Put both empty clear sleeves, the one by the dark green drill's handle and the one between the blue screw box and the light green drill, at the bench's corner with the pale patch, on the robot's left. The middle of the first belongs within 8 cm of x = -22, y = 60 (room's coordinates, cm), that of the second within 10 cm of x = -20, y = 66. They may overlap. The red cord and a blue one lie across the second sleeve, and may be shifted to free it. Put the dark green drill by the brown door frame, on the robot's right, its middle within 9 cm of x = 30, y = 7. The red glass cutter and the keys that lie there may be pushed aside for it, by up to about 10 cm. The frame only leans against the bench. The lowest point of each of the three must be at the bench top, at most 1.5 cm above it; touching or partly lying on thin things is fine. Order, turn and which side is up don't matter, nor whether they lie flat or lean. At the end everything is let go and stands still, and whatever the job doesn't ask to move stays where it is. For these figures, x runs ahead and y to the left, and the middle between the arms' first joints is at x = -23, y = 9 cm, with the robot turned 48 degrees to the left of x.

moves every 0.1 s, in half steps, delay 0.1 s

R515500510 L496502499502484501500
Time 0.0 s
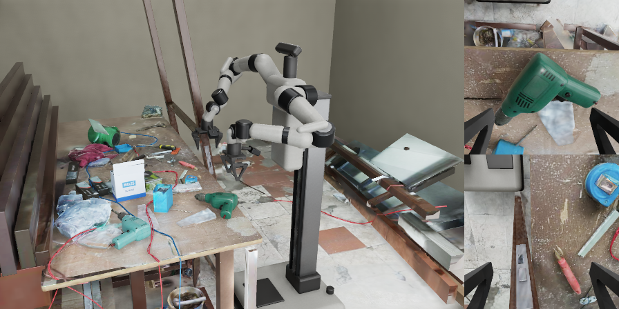C521 R469675741499600500406499465089e502588811 L500674654497600498538499408089e579618621

R530502522500498500500 L493506506504468501500
R538504529500496500500 L497510509506462500500
R536504530503496499500 L500514511506464500500e507458492
R531504531502496501500e530460507 L497512508506462500500e503448491
R534504530e533456504 L494504500502462501500
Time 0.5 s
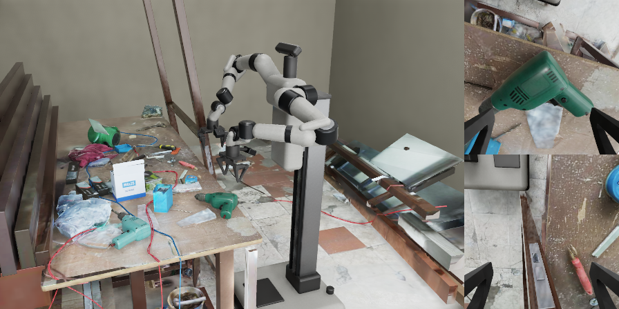C521 R477676745501600500408501461089e506585814 L499677654498600500563501422089e581615620

R524494528500498504500 L487500501503462503500
R516490525500496506500 L493506508504462501500
R531498526 L497510509506462500500e494466498
R535502528500498500500 L495508507504464501500
R530498528501496503500e539466504 L484496498500462504500
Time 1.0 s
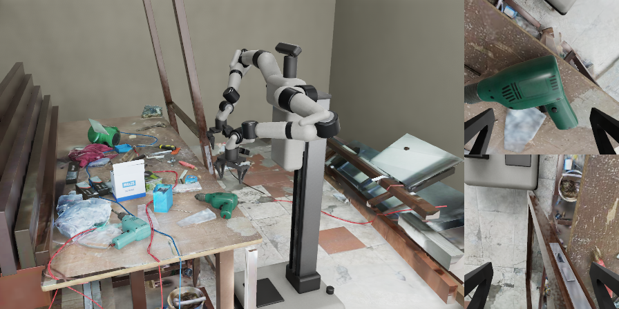C521 R487677751502600500409502459089e514578816 L497679654498600501586503449089e581609620

R532500529e542466503 L484496503502462505500
R520494527500496506500 L487500506505462504500
R516492521498494506500 L487498506505464504500
R534500530 L486500508505464504500
R533500525499498502500 L488502510505462504500
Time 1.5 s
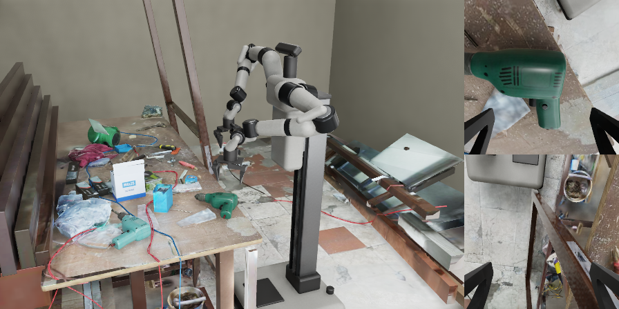C521 R495677757501600500411501455089e524572818 L496680652496600500598504482089e580605620

R533500525499498502500 L488502510504464506500
R528498523502498501500 L490500511504470506500
R516498519 L490498509505478504500
R509498510 L490498511512478509500
R504500506 L491502512519472513500e500476500
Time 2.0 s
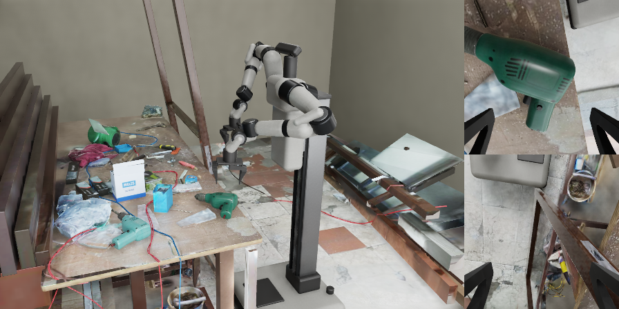C521 R502677761500600500412500453089e533570820 L494681652493600501599507510089e578606620

L495504509520470514500e504468500
L497504497519468513500
L495502496517466513500
L498506499519466513500
L505512508521468512500e508474503
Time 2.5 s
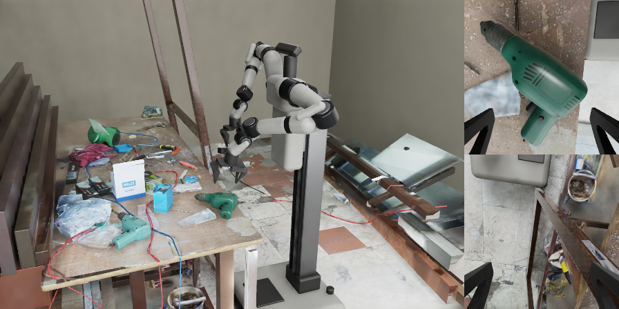C521 R502677762500600500412501453089e534570820 L492681653477596513591516539089e579600620

L505510504521470512500e508470503
L499502497519468513500
L490496492516468514500
L501506503521468512500
L504510501521468512500
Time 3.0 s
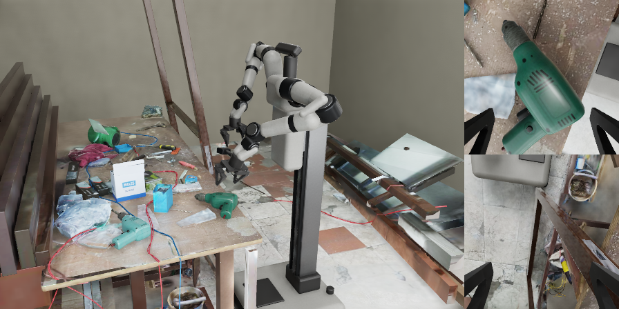C521 R502677762501600501412501453089e534570820 L491682653459589521573517567089e582595621

L504510500519466511500
L506510502521466512500
L506510502521468512500e504488508
L506512500519468511500e502490507
L493498495518466515500
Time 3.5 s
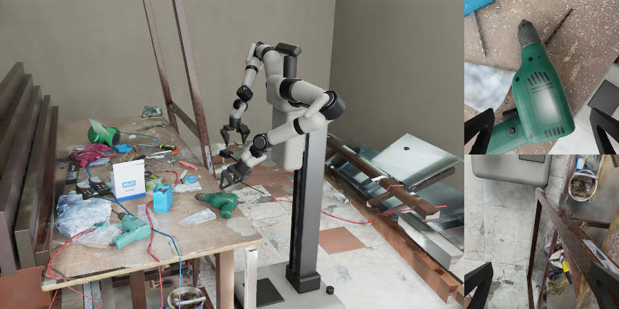C521 R502677762501600501412501453089e534570820 L495686653447582522551510585089e584593622

L478486501518468520500
L497502503520468514500
L507514505522466510500
L506510500513478505500
L506508502506492500500
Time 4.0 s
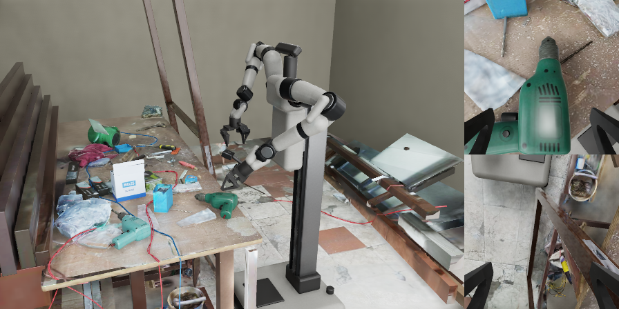C521 R502677762501600501412501453089e534570820 L492684653430569517525502597089e585594622

L502504501
L504504501
L503504503
L502504505
L500502504
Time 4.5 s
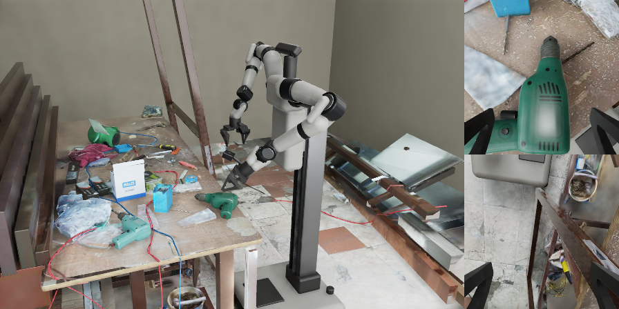C521 R502677762501600501412501453089e534570820 L492684653430569517525502597089e585594622

hold
hold
hold
L486518503
L472536507
L464548512
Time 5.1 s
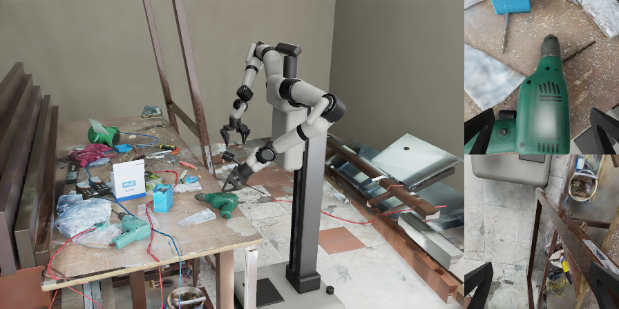C521 R502677762501600501412501453089e534570820 L491687653430570517524500597089e584597622

L461544513
L466540511499500502500
L471538510
L482536508
L488532504
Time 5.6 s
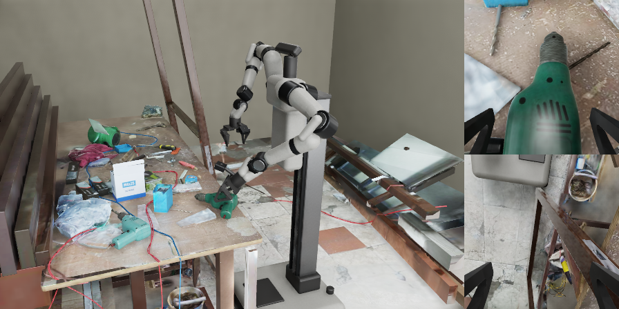C521 R502677762501600501412501453089e534570820 L483697655430569517523500597089e579611622

L495518502500500500460
L495504502500500500460
L498500506500500500460
L499500502500502500460
L499500502500502500460
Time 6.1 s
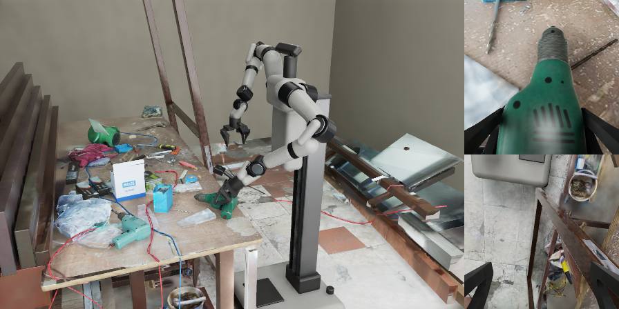C521 R502677762501600501412501453089e534570820 L482700655430569516523500597070e578614622

L499500502500500500460
L499474502
L498448506
L486416520
L460386528497502508490
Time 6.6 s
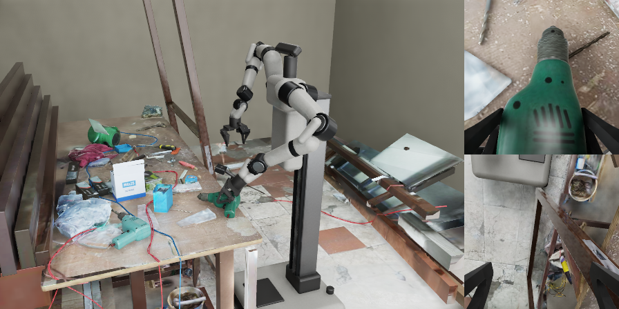C521 R502677762501600501412501453089e534570820 L486699657434573517522498597070e579612622

L450400515495502513490
L462438505497502514490
L482476491497500508490
L485480494498500506490
L484476498497500508490
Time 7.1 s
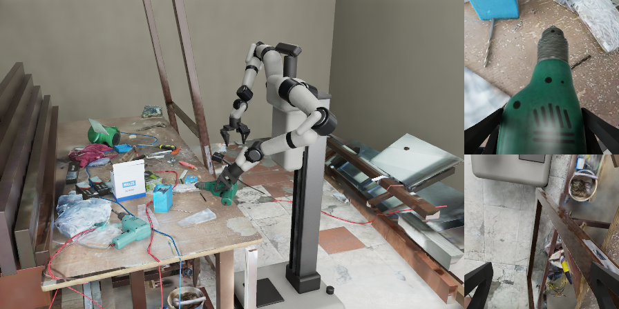C521 R502677762501600501412501453089e534570820 L483689660433572517523498597070e578607621

L482476498499500508490
L484476498499500508490
L485480499498500506490
L491488501
L496496499
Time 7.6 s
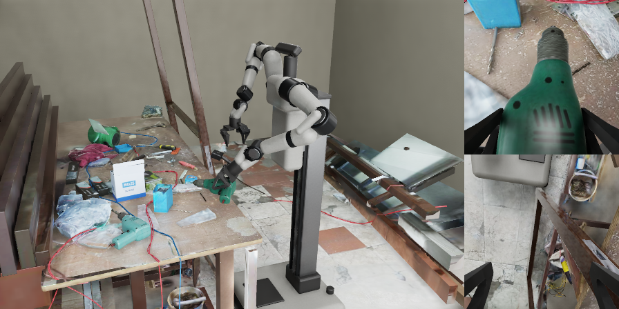C521 R502677762501600501412501453089e534570820 L481686660431570516523500597070e578607621

hold
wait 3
L487500525498512499490
L472500552499524497490
L460496573501530498490
L459492576503530499490
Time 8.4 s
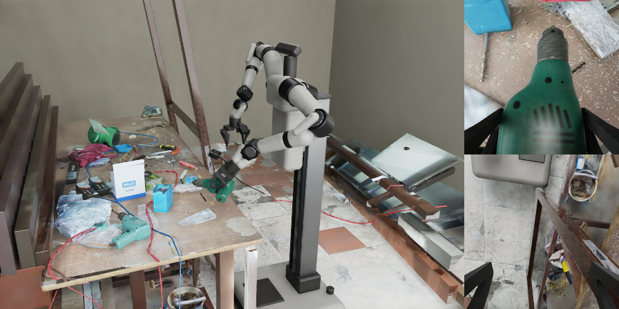C521 R502677762501600501412501453089e534570820 L478686664434572520531502595070e575610622

L460494573501528498490
L463498572499528497490
L461496575499528497490
L465496579501530496490
L466496579501530496490
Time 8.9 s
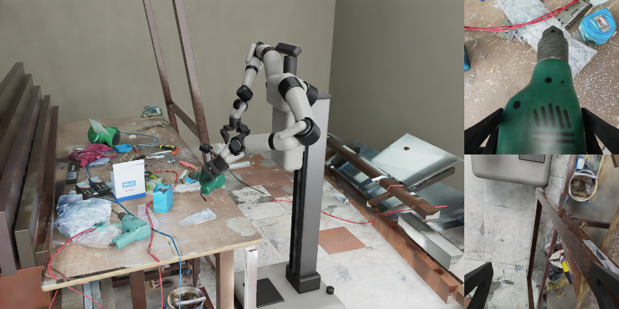C521 R502677762501600501412501453089e534570820 L469686680442575533553503585070e564618625

L465496577501530496490
L465496579501530496490
L466496579501530496490
L466494579500530496490
L466494579500530496490
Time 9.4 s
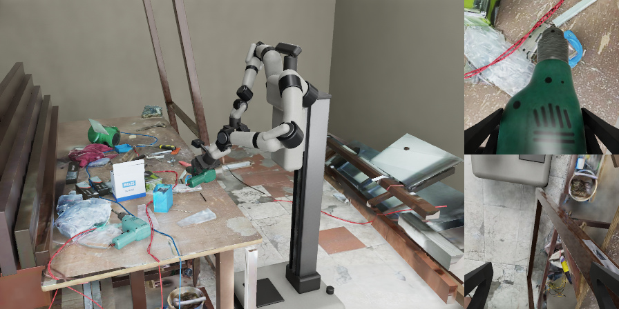C521 R502677762501600501412501453089e534570820 L461686696454577544571502570070e550622630

L466494579501530496490
L466492579501530496490
L468496580500530496490
L466496581500530496490
L466498581496520494490
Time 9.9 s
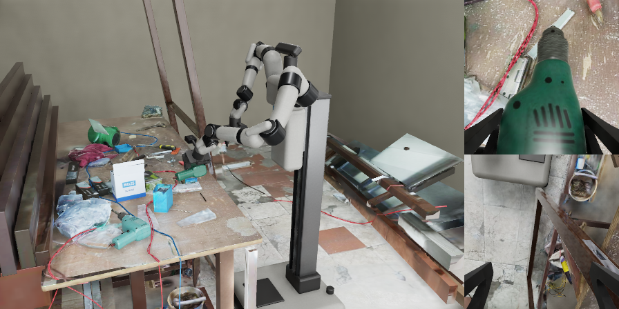C521 R502677762501600501412501453089e534570820 L452687711469580551586501551070e534622640

L466498581493510495490
L468500582491506495490
L468504582490506492490
L466506579490506492490
L468504582490506492490
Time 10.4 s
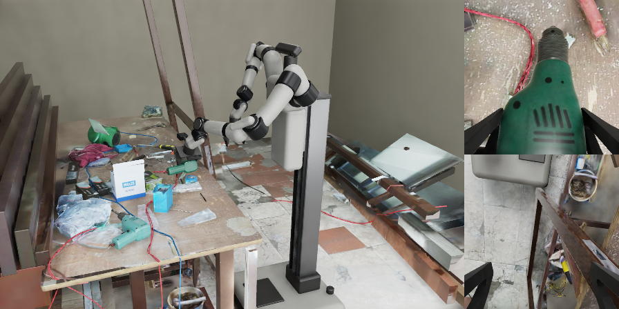C521 R502677762501600501412501453089e534570820 L442689726475586545588501547070e520622656

L475508580490508492490
L480512576492508493490
L491520565494506493490e479504575
L500528558496504494490
L514522554500516494490
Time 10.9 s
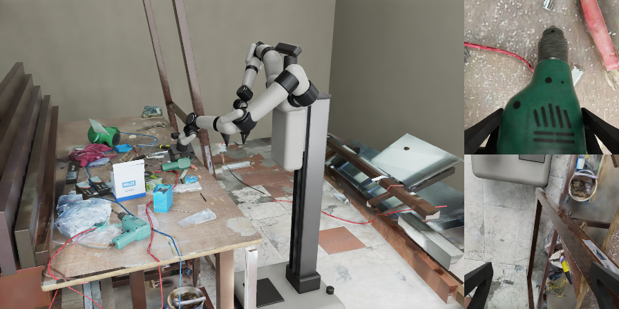C521 R502677762501600501412501453089e534570820 L435693739479591537590503544070e511620675

L523512553502528494490
L520498550501532496490
L517492547500532500490
L519494547501534498490
L521498548501534498490
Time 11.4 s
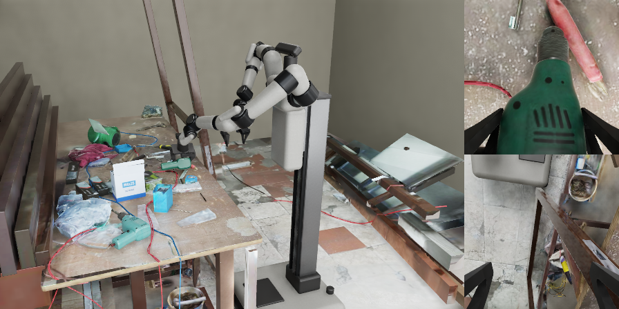C521 R502677762501600501412501453089e534570820 L438696747490591540597501524070e509618682

L519498546501532498490
L521496546501532498490
L505490551515512499490
L488484555528492500490
L482490561534484500490
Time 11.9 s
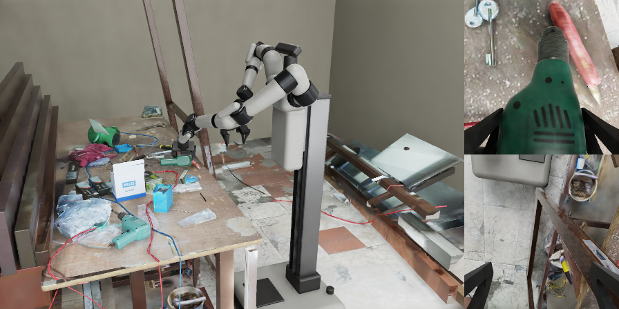C521 R502677762501600501412501453089e534570820 L438694756497589545600501505070e508617687

L490498567534486500490
L499502583534492500490
L499500594533494502490
L501498596531496503490
L503496595532496501490
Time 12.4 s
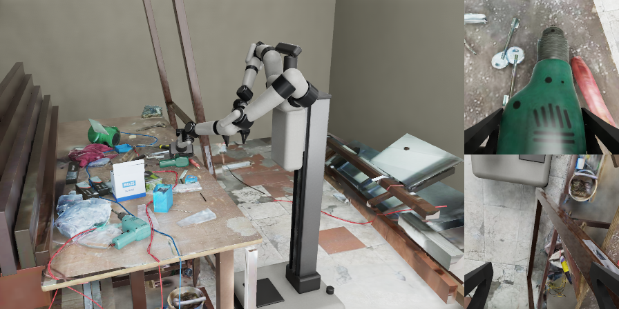C521 R502677762501600501412501453089e534570820 L434696768488575565598501517070e509623693

L509500574522500499490e507520545
L515506557513502500490e509526529
L518508545509504499490
L519508541507506498490
L521504535506506496514
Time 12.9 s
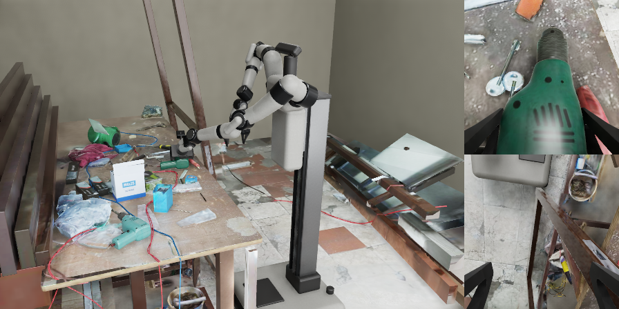C521 R502677762501600501412501453089e534570820 L432700777484568571598502520070e510627700

L524502528507504494513e509518505
L521502523507504494512e508514503
L524516509501504492500
L529530502497502490500
L529532502497504490500
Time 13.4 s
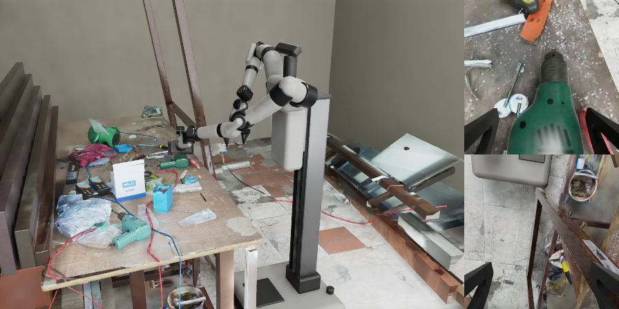C521 R502677762501600501412501453089e534570820 L431696781483565574598504519081e511628702

L516520497500500494500
L511478483
L508442462
L493430433
L486432422494498504500e507508413
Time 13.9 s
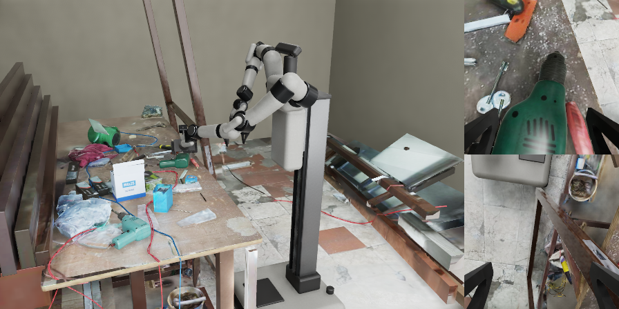C521 R502677762501600501412501453089e534570820 L436690779488564576599499517082e511628694

L491442422e509506424
L499444429
L498468454
L500490483
L506504500
